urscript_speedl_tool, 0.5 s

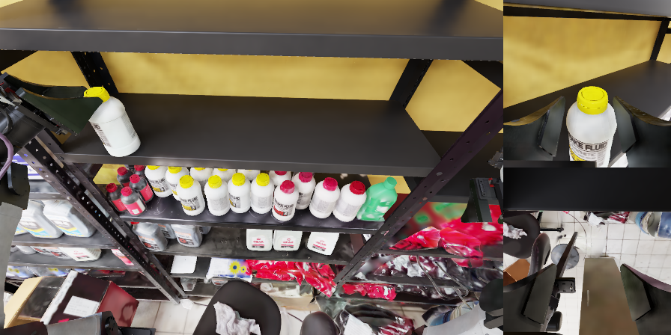R 587 508 295, 1 89 46, 100 1 -4, 87. L -339 241 423, 60 -35 72, 76 -3 -64, 66. Camera 703, 0 74 68, 100 0 0

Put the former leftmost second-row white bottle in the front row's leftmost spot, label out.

speedl(in_tool([0.000, 0.000, 0.000, 0.00, 0.00, 0.00]), a=5) # right
rq_move(0) # right
speedl(in_tool([-0.017, 0.006, 0.016, -0.02, -0.01, -0.02]), a=5) # left
rq_move(60) # left
